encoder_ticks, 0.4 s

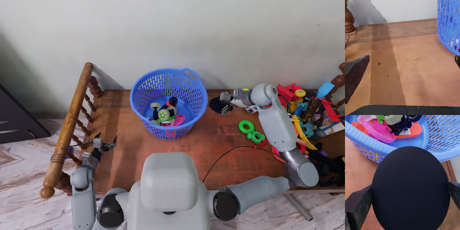R joints -136 -18 133 94 26 -34 -81, 516 -279 313, 41 44 -80, 91 -21 35, 86. L joints 97 -64 -73 -133 -37 36 26, 422 354 150, 94 -21 -27, -21 -98 0, 101. Camera -100 9 1152, 55 -3 -84, -2 -100 3
498,1842,3560,3113,2349,1664,1121,86,3155,1318,1213,530,1623,2460,2343,101

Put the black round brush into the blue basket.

576,1748,3470,3076,2357,1677,1138,45,3155,1318,1213,530,1623,2460,2343,101
